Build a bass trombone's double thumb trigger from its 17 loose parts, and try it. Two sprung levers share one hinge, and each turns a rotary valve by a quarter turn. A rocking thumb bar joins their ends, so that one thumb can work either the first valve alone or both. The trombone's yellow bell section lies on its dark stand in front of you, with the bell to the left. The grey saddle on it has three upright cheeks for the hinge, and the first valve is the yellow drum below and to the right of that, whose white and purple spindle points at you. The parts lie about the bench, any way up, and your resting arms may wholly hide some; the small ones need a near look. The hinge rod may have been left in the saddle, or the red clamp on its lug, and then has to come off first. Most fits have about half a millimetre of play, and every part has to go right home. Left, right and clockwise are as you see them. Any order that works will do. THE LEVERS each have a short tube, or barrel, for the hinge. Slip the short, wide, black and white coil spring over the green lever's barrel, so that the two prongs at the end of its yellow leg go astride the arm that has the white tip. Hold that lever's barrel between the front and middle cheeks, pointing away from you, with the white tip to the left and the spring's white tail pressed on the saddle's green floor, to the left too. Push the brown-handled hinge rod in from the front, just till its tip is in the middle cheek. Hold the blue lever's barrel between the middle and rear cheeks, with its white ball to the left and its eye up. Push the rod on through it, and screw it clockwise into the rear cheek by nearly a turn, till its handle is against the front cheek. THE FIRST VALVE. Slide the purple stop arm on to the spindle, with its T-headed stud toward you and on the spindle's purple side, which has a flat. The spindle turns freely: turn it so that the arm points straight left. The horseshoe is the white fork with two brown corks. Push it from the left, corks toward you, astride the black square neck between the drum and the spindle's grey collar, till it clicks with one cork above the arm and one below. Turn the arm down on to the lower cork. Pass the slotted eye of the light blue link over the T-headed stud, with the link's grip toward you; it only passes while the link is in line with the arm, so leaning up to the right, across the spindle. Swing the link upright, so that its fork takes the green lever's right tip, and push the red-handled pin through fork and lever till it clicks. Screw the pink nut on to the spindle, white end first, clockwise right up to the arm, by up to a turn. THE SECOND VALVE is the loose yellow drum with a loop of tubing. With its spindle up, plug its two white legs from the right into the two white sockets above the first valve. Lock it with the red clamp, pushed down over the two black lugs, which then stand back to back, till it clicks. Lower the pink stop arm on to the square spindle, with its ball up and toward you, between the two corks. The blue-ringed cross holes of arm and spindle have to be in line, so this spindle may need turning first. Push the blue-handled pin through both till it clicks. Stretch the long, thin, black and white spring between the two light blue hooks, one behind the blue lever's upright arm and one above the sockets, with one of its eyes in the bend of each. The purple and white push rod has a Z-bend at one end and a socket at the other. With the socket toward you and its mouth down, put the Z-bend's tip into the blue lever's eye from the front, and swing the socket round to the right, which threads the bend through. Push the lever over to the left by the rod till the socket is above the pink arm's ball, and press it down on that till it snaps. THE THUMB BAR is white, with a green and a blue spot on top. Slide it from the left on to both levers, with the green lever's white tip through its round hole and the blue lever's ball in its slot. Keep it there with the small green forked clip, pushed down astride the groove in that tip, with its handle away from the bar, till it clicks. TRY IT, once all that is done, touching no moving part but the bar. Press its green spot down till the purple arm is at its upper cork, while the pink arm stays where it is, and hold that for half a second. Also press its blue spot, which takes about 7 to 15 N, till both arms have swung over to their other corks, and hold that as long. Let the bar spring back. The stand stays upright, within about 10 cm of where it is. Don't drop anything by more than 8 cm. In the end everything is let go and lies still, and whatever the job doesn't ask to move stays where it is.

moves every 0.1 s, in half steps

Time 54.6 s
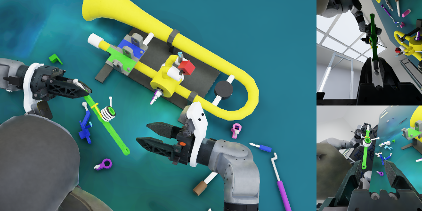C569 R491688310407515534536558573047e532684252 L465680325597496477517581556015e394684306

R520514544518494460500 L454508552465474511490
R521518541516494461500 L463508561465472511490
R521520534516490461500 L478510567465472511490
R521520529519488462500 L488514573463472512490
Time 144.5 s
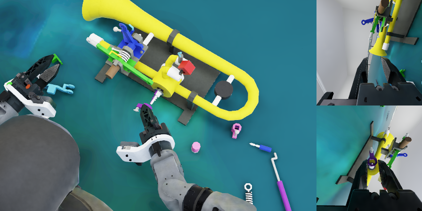C569 R491719333471535589467409525022e532679266 L444702354563500578516598487029e384674296

hold
hold
R504502500502506499490
R504500500504510500490
R506500504504508500490
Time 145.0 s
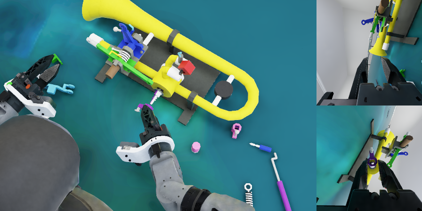C569 R492719332474534591468409525022e532680266 L444702354563500578516598487029e384674296

R507498510
R504498509
R505500511
R506498513
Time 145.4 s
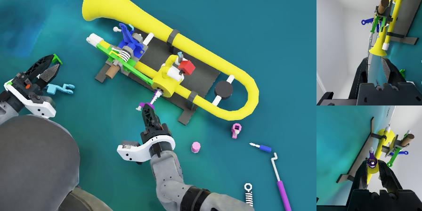C569 R493719333475533591467409524022e532681266 L444702354563500578516598487029e384674296

R506500513
R506498513
R509498513
R505498511
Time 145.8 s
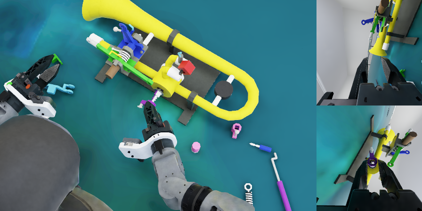C569 R493719335475533591467409524022e532680266 L444702354563500578516598487029e384674296

R508498512
R509498513
R508498512
R509498513
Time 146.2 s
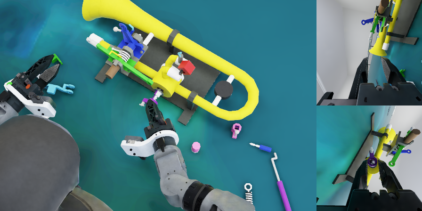C569 R494719336475533591467409525022e532680267 L444702354563500578516598487029e384674296

R509498513
R509498513
R507498514
R510498515
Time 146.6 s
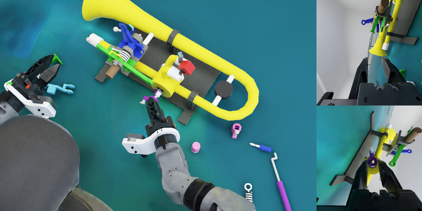C569 R495719338474533591467409524022e532679267 L444702354563500578516598487029e384674296

R511498513
R509498513
R510498515
R511498513
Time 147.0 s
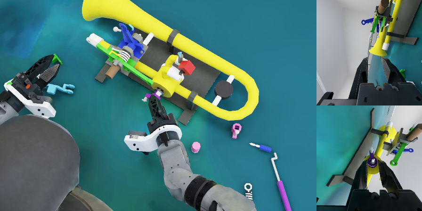C569 R496719339474533591467409524022e532679268 L444702354563500578516598487029e384674296

R511498513
R514498515
R514498515
R500500500500500500490
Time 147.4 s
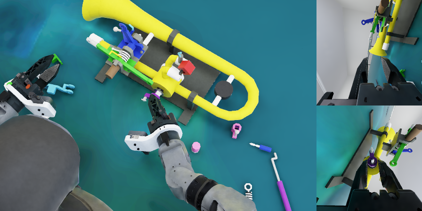C569 R495719339472532590468408523022e532679268 L444702354563500578516598487029e384674296

hold
hold
R504502503
R503502501
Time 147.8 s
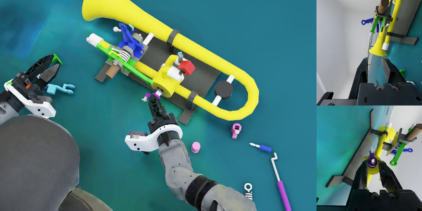C569 R496719339473532591468408523022e532679268 L444702354563500578516598487029e384674296

hold
R503500501499506494490
R502500499499510489490
R505500502499510489490
R511498504501506493490
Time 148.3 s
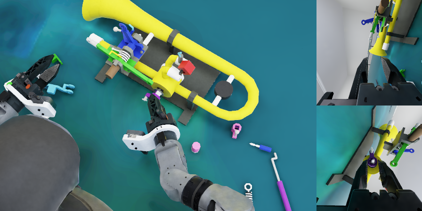C569 R496719339478534591465410525022e531680269 L444702354563500578516598487029e384674296

R511500504
R509498504
R505498506
R505496506
R505494506
R500500500500500500490
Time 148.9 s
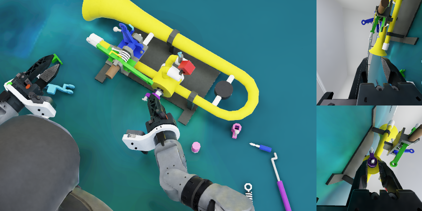C569 R496719339478534591464410525022e531680269 L444702354563500578516598487029e384674296

hold
hold
hold
R499498498503502496490
R498496496506504495490
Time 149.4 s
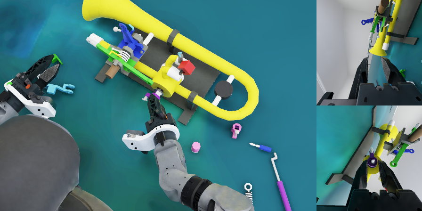C569 R496719339479534592463410524022e531680269 L444702354563500578516598487029e384674296

R500492500506504495490
R502488504505502497490
R501486506
R504488504
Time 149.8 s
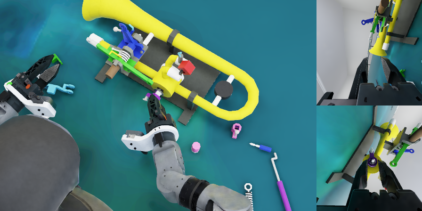C569 R496719339481533592462411524022e531681269 L444702354563500578516598487029e384674296

R508488503
R508492503
R508496503
R507498505
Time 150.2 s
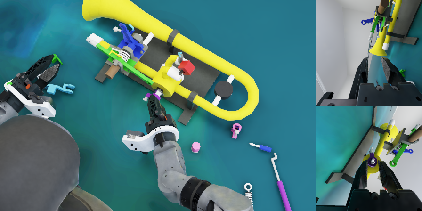C569 R496719339480533592462411523022e531680269 L444702354563500578516598487029e384674296

R504500507
R501496506
R498492505
R502492504
